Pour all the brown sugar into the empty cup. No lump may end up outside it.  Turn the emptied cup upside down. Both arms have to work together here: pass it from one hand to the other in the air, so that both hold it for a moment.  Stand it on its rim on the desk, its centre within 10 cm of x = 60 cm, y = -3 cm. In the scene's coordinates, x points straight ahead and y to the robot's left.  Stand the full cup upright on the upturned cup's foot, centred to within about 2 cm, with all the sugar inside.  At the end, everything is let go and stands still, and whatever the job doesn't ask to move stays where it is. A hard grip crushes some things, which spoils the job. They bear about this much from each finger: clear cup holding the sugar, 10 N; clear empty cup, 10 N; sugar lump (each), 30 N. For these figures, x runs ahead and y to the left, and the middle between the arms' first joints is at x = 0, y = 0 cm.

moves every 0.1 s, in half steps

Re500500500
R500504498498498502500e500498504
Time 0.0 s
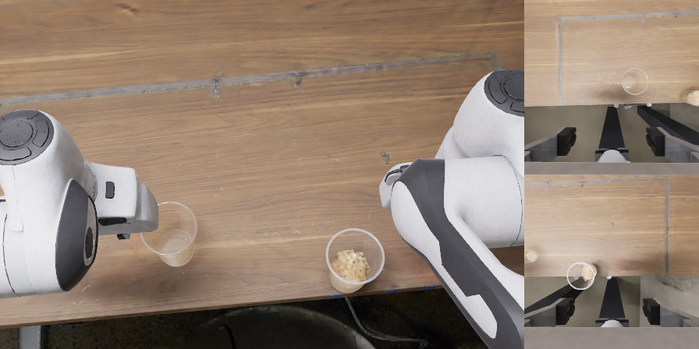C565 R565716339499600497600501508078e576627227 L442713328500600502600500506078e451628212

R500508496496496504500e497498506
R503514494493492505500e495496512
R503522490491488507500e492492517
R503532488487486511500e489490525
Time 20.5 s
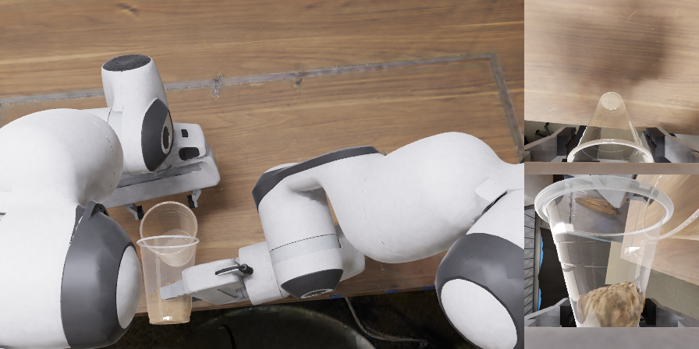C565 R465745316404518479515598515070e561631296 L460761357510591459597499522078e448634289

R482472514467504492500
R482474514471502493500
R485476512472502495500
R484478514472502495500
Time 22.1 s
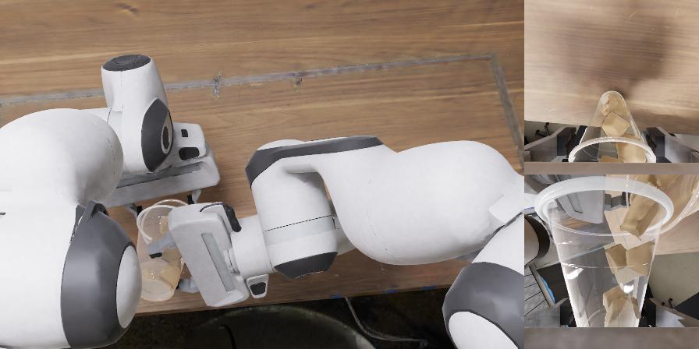C565 R461735324403517481523591464070e561628290 L460761357510591459597499522078e448634289

R487478527468498495500 L497486512502494502500
R487478527466498496500 L493474523502488504500
R489478527464498498500 L489454543503478506500
R491480527464496500500 L488436557503470508500
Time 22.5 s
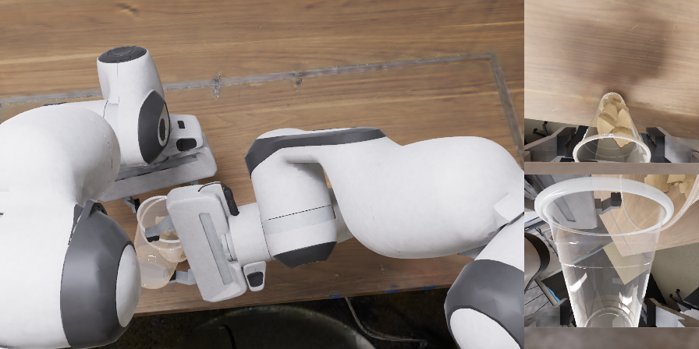C565 R461732328403515481522584450070e561628290 L459758361511591460596501528078e448634289

R493486523468496501500 L490436553503470508500
R493488529464496502500 L493424548505464509500
R494488534457496504500 L496416538507458511500
R493494527465496504500 L500432520505468509500
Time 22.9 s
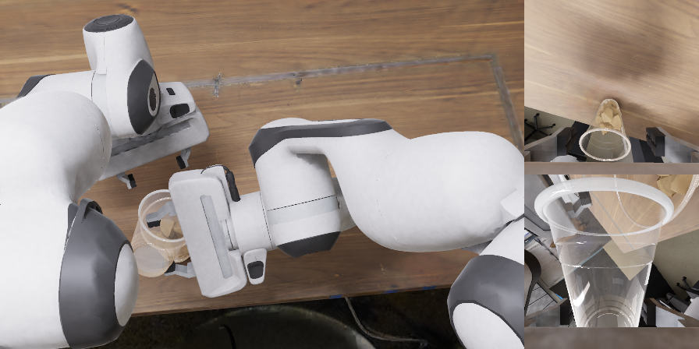C565 R461729331403511480521575437070e563629291 L457750369512593465590505543078e448633288

R494496534463496506500 L501422508505464509500
R494500538457496508500 L504414498507460511500
R495500544451496511500 L504402496509452513500
R495500548446494512500 L503392494509448513500
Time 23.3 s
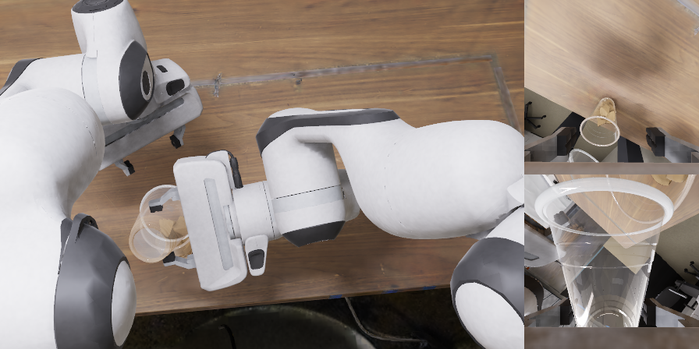C565 R461727335402505480518562424070e564630294 L457739372513594470579508560078e448630283

R495504550446494512500 L503386492509446513500
R495508550444492512500 L501388490509446513500
R495512548444492512500 L501392488511446513500
R495514548444490512500 L503396488511448513500
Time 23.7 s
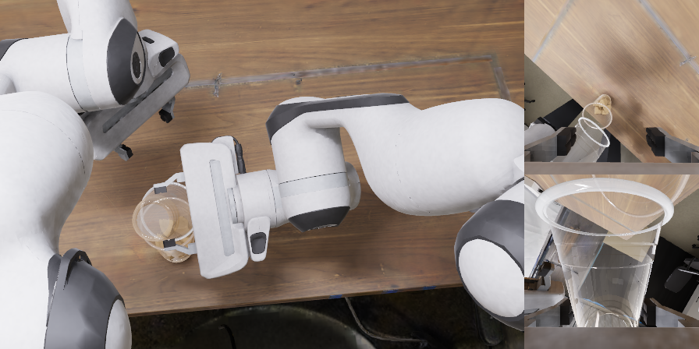C565 R462725341402495480516542411070e567634302 L457724373513597478560510579078e448626274

R493516546447490510500 L505416474509448513500
R491518545447488508500 L506436460509448513500
R489520545447488504500 L508462445509446513500
R489520543445486502500 L509478431508446515500
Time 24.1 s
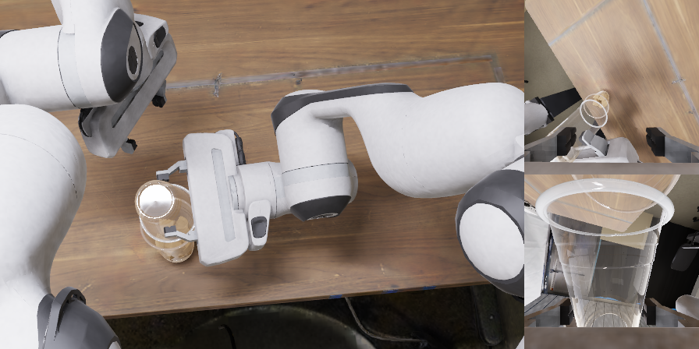C565 R462726346403487480517519403070e570639309 L458715371513598484537510592078e449624266

R490520539454488501500 L510488425512446515500
R490520533460488502500 L508490422512448517500
R492520523474490501500 L508490420514448520500
R492518515484490502500 L506490424514452520500
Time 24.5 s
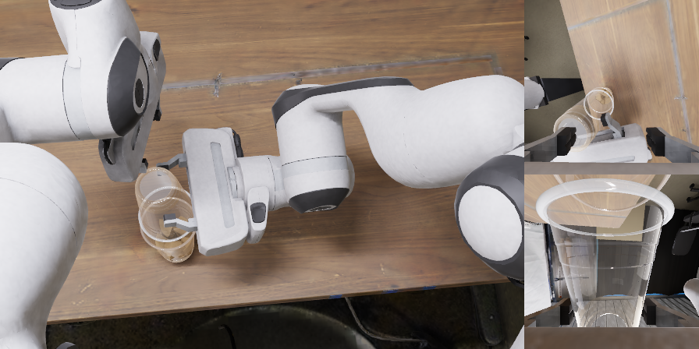C565 R462727350403484481519503402070e571642313 L460714363510599490511509599078e449622256

R493516509490492501500 L503490438512464515500
R493516507494492501500 L500492444511470513500
R493514505494492501500 L497494451511472513500
R493514505496492502500 L496496457511474513500
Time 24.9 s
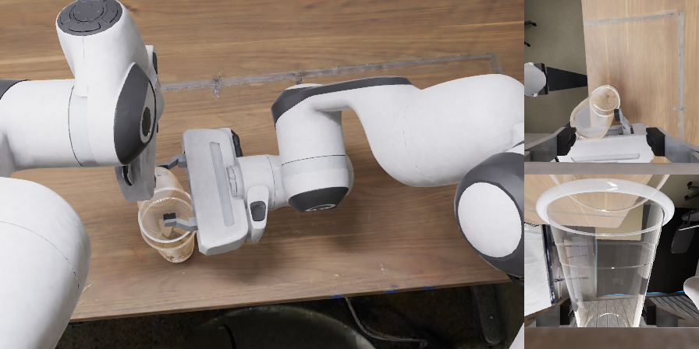C565 R461727350404483480521501402070e571643314 L462712358507600494495506600078e450621248

R493514507496494502500 L496498459509476513500
R495512508 L496498465509482513500
R495510506 L494496465509482513500
R496506502 L491496467509482513500
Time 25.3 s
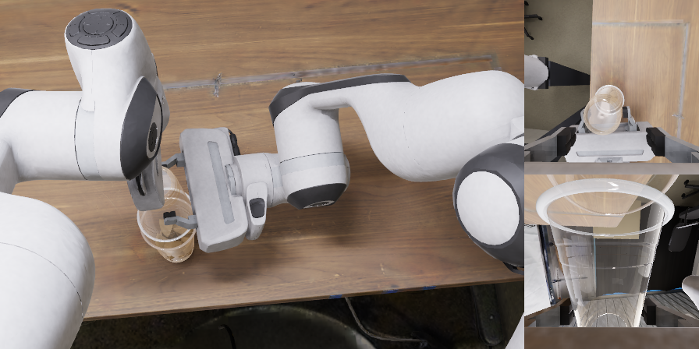C565 R461729351404482478522499403070e572646317 L463712355504600496485505599078e450621244

L491496467509482511500
R498496496 L489498471509486511500
R498496496 L486498476507490509500
R498496496 L486500480507494509500
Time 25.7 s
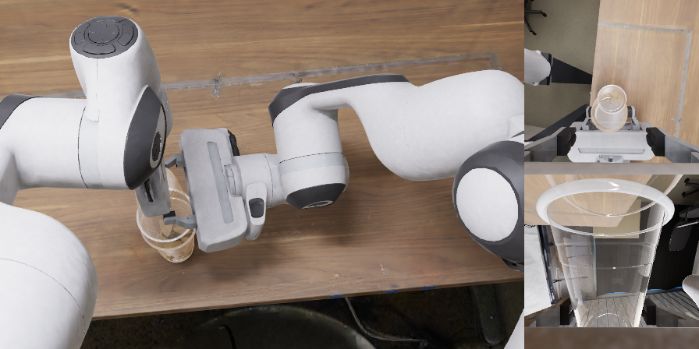C565 R461729352404481478522499403070e572647317 L463712353503600497480504598078e451621242

R500496496 L486500482507496509500
R500496496 L486500484507496509500
R502496496 L486500484507496509500
R502496496 L490498485505498507500
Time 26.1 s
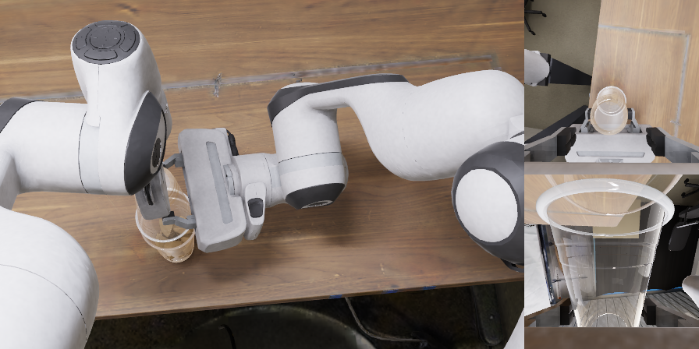C565 R460729351404481478523500403070e571646317 L462712352501600499479502598078e451621240

R502498496 L493498487
R502500496 L497498492
R502502496
R502504496
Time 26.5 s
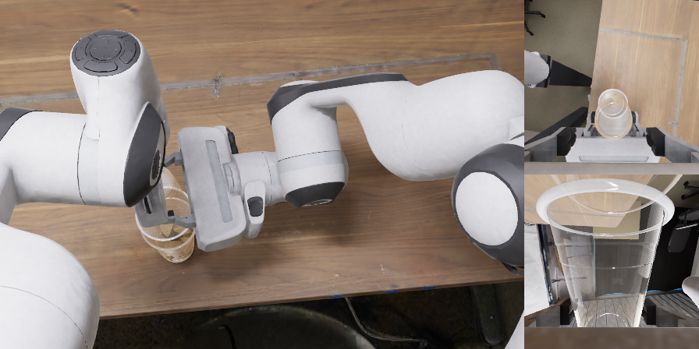C565 R460728351404482477523501403070e571645316 L461711350499600500478499598078e452621237

R502504496 L501502506
R502502498 L501502506
L501502506
L501502506
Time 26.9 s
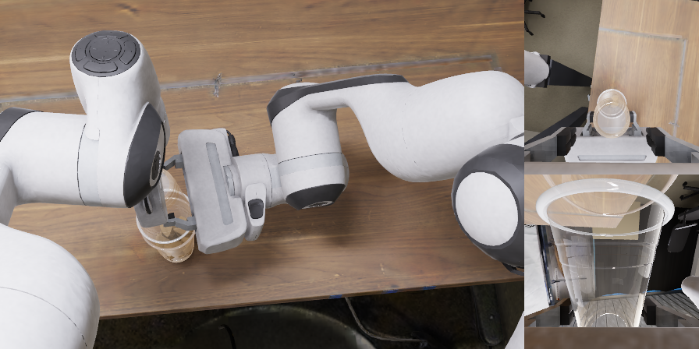C565 R461729351404483477523500403070e571645316 L461711350499600500478499598078e452621237

L501502506
L501502506
L501502506
L501502506
L501502506
L501502506
L502500504
hold
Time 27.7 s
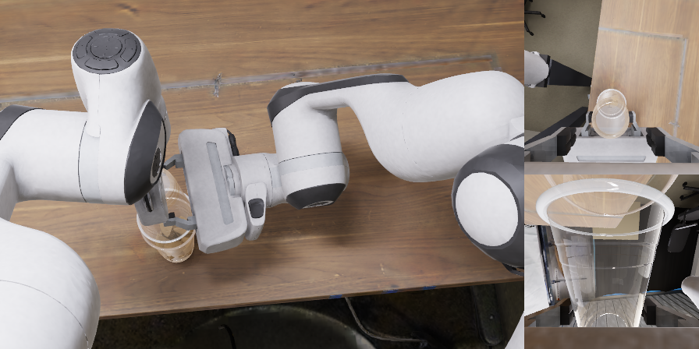C565 R461729351404483477523500403070e571645316 L462712351499600500478500598078e452621238

hold
hold
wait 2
L498514498500484500500
L500530500500470498500
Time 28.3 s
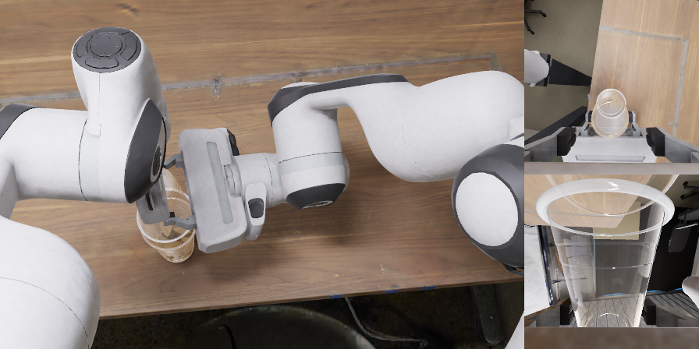C565 R461729351404483478523500403070e571645316 L462712351500600500475500597078e452621239

L500542500500456498500
L500550500500454498500
L500542498500464498500
L500536498500464498500
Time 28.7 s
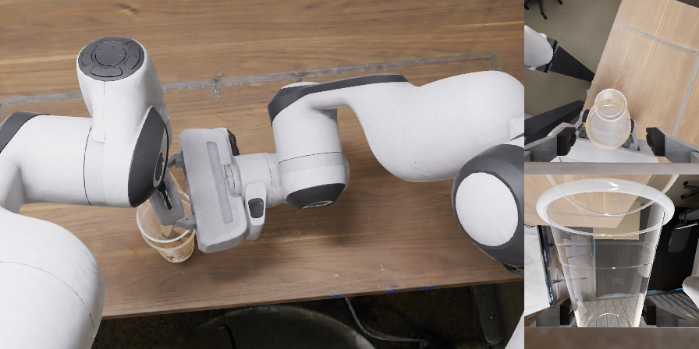C565 R461729351404483478523500403070e571645316 L461717352499600499458500591078e452621241

L500530496502460498500
L500522496502466498500
L503522494502464498500
L503522492502460496500
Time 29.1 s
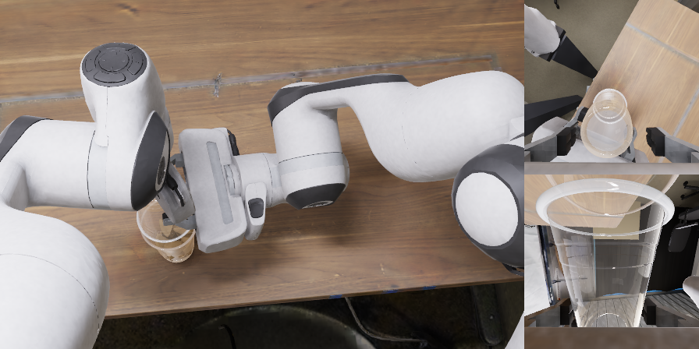C565 R461729351404483478523500403070e571645316 L461720352499600499441500581078e453621243

L503518492502466496500
L503518492502478496500
L503520492500488496500
L503518492500494496500
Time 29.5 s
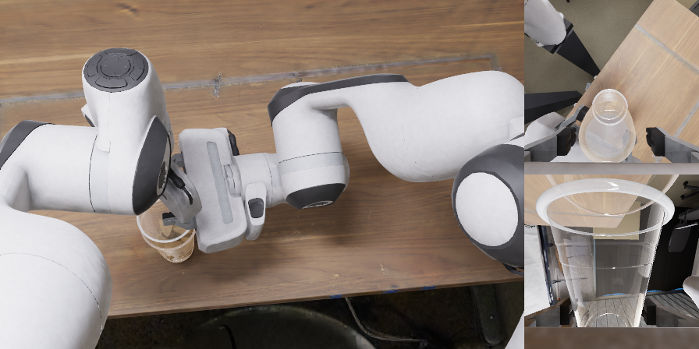C565 R461729351404483478523500403070e571645316 L461722351498600499433499575078e453621243

L503518492500496496500
L505516494502496496500
L505512494502496496500
L505510494502496496500
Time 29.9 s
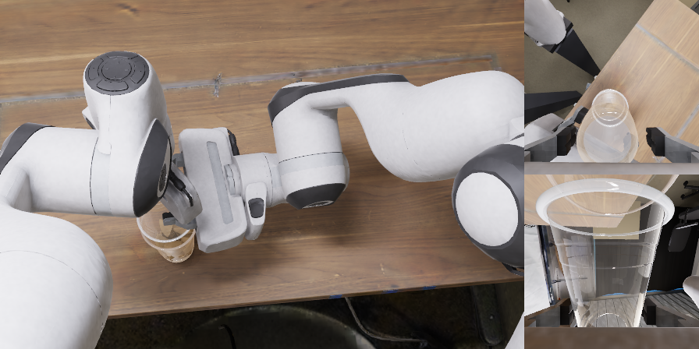C565 R461729351404483478523500403070e571645316 L461723351498600499433499575078e453621244

L503508494502496496500
L503508494502496496500
L503506494502496496500
L503506494
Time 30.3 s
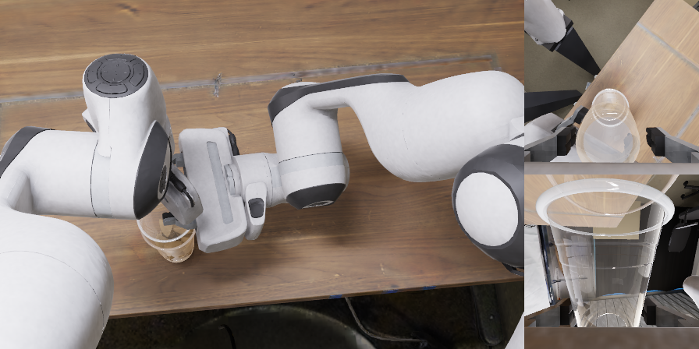C565 R461729351404483478523500403070e571645316 L461724351499600500433499574078e453621244

L503502494
L500500496
L500496498
L500496498
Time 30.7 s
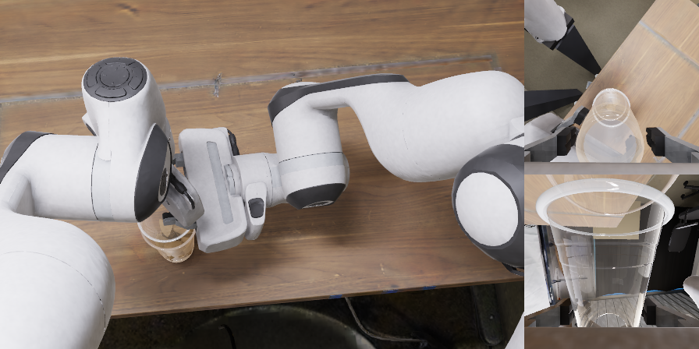C565 R461729351404482478523500403070e571645316 L462724351500600500432500573078e453621244

L500494498
L500496498
L500496498
L498496498
L498496498
L498496498
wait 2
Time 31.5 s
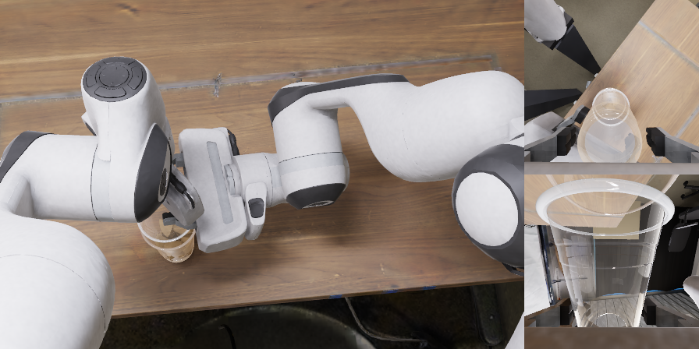C565 R461729351404482478523500403070e571645316 L462724351500600501432499573078e453621243

hold
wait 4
L500500500498500500486
L500500498498500500486
hold
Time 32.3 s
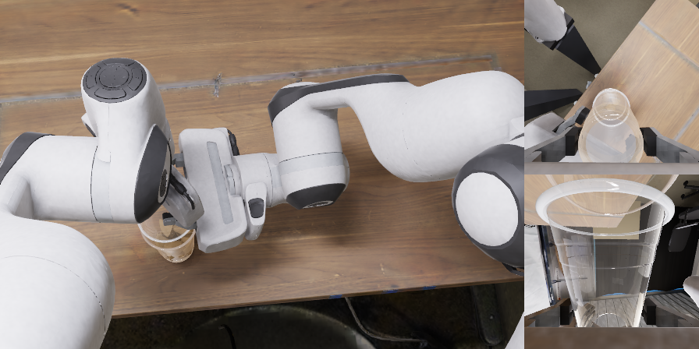C565 R461729351404483478522500403070e571645316 L462724350500600501432500573063e453621243

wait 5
L502500500
L502502502
L502504502
L502504502
L502504502
L502504502
L502504502
L502504502
L502504502
L502504502
L502504502
L502504502
L502504502
L502504502
L502504502
L502504502
L502504502
L502504500
L500504500
L500504500
L500504500
L500504500
hold
hold
R498500500500500500507
